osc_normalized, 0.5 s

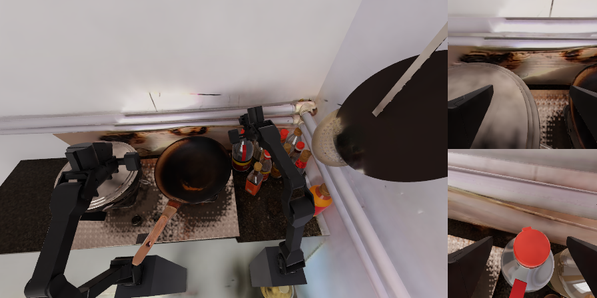R 515 -186 272, 71 18 -68, 24 -97 -1, 84. L 357 307 358, 87 0 -49, 0 -100 0, 86. Camera -60 -62 885, 62 -3 -79, -6 -100 -2

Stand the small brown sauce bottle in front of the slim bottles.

[-0.241, -0.057, 0.105, 0.019, -0.076, -0.002, -0.96, 0.000, 0.000, 0.000, 0.000, 0.000, 0.000, -1.00]
